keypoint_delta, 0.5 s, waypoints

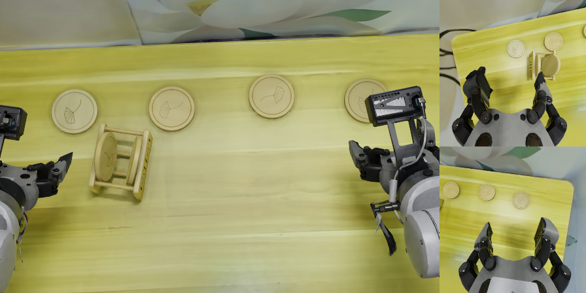R 235 1009 245, -14 74 66, 98 0 21, 94. L -266 1012 224, 9 74 66, 99 0 -13, 93. Camera 1163, 0 97 23, 100 0 0

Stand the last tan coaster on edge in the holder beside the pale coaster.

done
